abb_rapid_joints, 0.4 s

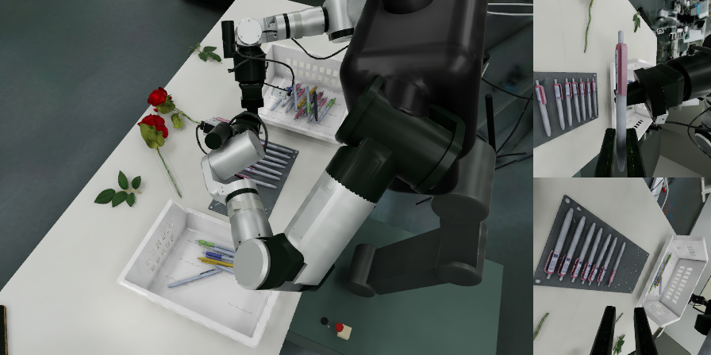R joints -51 -36 31 -76 -83 83 92, 335 -73 174, -27 57 -78, -35 70 63, 18. L joints -35 48 -39 -113 73 41 45, 307 7 235, 18 -80 -58, -2 -59 81, 10. Camera 38 609 1007, 19 -52 -84, -94 -35 0
T_ROB_R: MoveAbsJ [-51.4,-36.1,30.5,-75.7,-82.9,83.4,92.3], vmax, fine, tool0;
T_ROB_R: g_MoveTo 18.2;
T_ROB_L: MoveAbsJ [-34.9,48.5,-39.0,-113.1,73.3,40.6,45.5], vmax, fine, tool0;
T_ROB_L: g_MoveTo 9.7;

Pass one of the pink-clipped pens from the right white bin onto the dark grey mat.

T_ROB_R: MoveAbsJ [-50.3,-48.6,52.2,-84.9,-59.7,74.8,70.7], vmax, fine, tool0;
T_ROB_R: g_MoveTo 17.3;
T_ROB_L: g_MoveTo 0.0;
